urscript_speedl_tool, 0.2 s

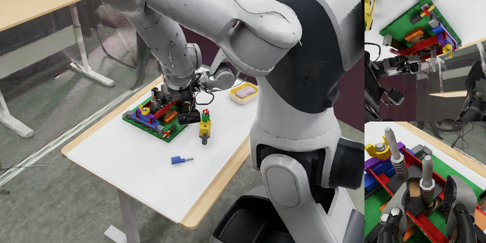R -71 783 1109, -95 27 -16, -16 -1 99, 42. L -30 680 894, -10 93 35, -96 1 -29, 108. Camera 883, 0 64 77, 100 0 0

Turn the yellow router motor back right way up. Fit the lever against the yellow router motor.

speedl(in_tool([0.000, 0.000, -0.089, 0.00, 0.00, 0.00]), a=5) # right
rq_move(164) # right
speedl(in_tool([0.000, 0.000, 0.000, 0.00, 0.00, 0.00]), a=5) # left
rq_move(24) # left
